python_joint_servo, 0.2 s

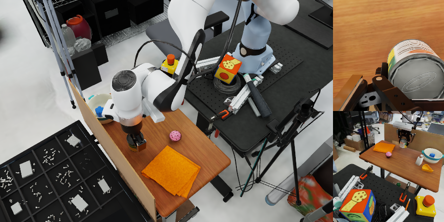R joints 2 41 5 -95 -7 135 15, 682 73 70, -1 0 -100, 8 100 0, 63. Camera 871 544 939, -34 -48 -81, -81 58 0
arm.servo_j([0.030, 0.717, 0.086, -1.651, -0.130, 2.357, 0.255])
arm.gripper.move(0.063)

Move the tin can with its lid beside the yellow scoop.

arm.servo_j([0.012, 0.569, 0.090, -1.854, -0.127, 2.411, 0.251])
arm.gripper.move(0.024)
